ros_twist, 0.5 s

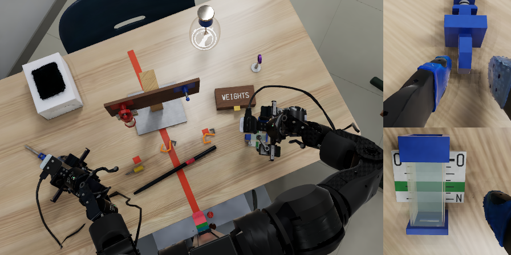R 215 -256 22, 13 22 -97, 88 -47 1, 68. L 364 315 20, 66 48 -58, 59 -81 0, 26. Camera 76 21 1105, 21 -9 -97, -39 -92 0

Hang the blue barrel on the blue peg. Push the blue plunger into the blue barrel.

right_twist: {linear: {x: 0.001, y: 0.004, z: -0.014}, angular: {x: -0.01, y: -0.01, z: -0.01}}
right_gripper: {position: 0.037}
left_twist: {linear: {x: 0.010, y: 0.004, z: -0.009}, angular: {x: 0.00, y: 0.00, z: 0.00}}
left_gripper: {position: 0.000}
